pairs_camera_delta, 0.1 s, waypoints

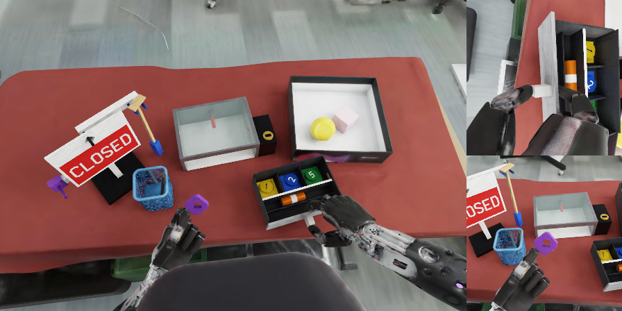R 179 147 708, -44 13 89, -20 -98 5, 31, tips 19 11 142, 21 67 145, 4 36 88, -12 31 84, -31 31 83. L -90 106 569, 29 -86 -41, 0 -43 90, 2, tips 14 30 138, 12 57 142, 15 37 84, 30 31 80, 47 27 75. Camera 766, -1 -46 -89

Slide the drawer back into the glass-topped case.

R: position x=-31 y=-15 z=-12 rotation rx=+0.1 ry=+0.2 rz=+1.7 grip=-31 | L: position x=+0 y=-1 z=+0 rotation rx=+0.0 ry=-0.1 rz=+0.0 grip=-2 thumb thumb_x=+0 thumb_y=+0 thumb_z=+0
